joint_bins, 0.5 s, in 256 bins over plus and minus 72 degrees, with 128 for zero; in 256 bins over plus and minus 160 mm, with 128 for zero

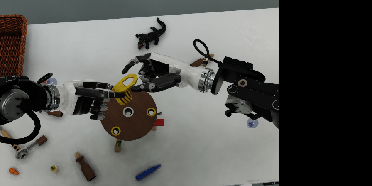R joints 64 -34 4 87 -15 5 7, 388 7 298, -21 90 37, 92 31 -24, 45, tips -66 113 169, -73 179 184, -68 118 134, -87 121 123, -107 124 112. L joints -86 40 12 -96 -30 3 24, 372 28 269, 1 -100 3, 52 -2 -86, 44, tips 29 107 189, 30 187 199, 38 127 148, 59 132 142, 80 136 135. Camera 102 10 931, 37 -3 -93, -9 -100 0

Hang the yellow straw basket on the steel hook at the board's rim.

125 117 127 133 113 129 142 157 128 127 128 128 130 128 128 128 128 128 128 128 128 128 128 132 132 127 129 129 107 128 0 128 128 128 128 128 128 128 128 128 128 128 128 128 128 128
